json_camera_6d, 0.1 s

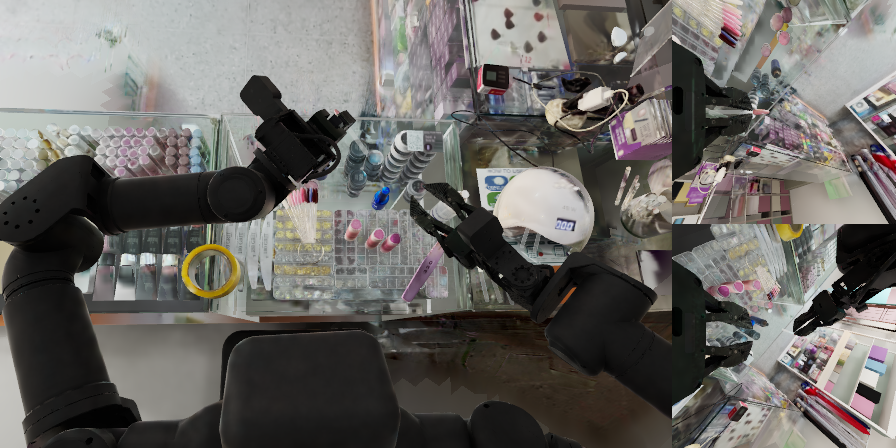R 157 -55 750, -47 -58 67, 74 -67 -7, 25. L 15 -193 797, 33 -36 87, 66 -58 -49, 7. Camera 860, 9 -25 -96
{"right": {"position": [0.157, -0.055, 0.750], "rotation": [-0.488, -0.462, -0.741, 0.738, -0.671, -0.067], "gripper": 0.025}, "left": {"position": [0.015, -0.193, 0.797], "rotation": [-0.681, -0.730, -0.050, 0.656, -0.578, -0.485], "gripper": 0.007}}

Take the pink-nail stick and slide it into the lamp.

{"right": {"position": [0.101, -0.090, 0.763], "rotation": [-0.625, -0.352, -0.697, 0.694, -0.659, -0.290], "gripper": 0.026}, "left": {"position": [0.015, -0.193, 0.797], "rotation": [-0.682, -0.730, -0.049, 0.655, -0.579, -0.486], "gripper": 0.000}}
